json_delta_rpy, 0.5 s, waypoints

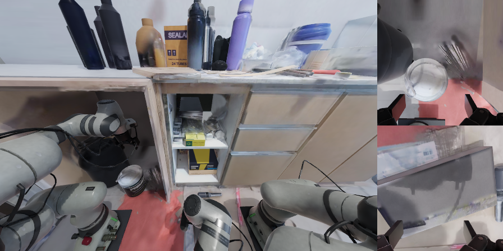R -16 -118 156, 11 -25 -96, 97 -19 16, 88. L 305 369 429, 14 1 -99, 1 -100 -1, 88. Camera -223 -4 949, 84 -3 -54, -3 -100 2

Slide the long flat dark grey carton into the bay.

{"right": {"position": {"x": 30.4, "y": -110.4, "z": -15.3}, "rotation": {"roll": 6.5, "pitch": 8.2, "yaw": 17.8}}, "left": {"position": {"x": 0.2, "y": 0.1, "z": 0.2}, "rotation": {"roll": 0.1, "pitch": 0.1, "yaw": 0.0}}}
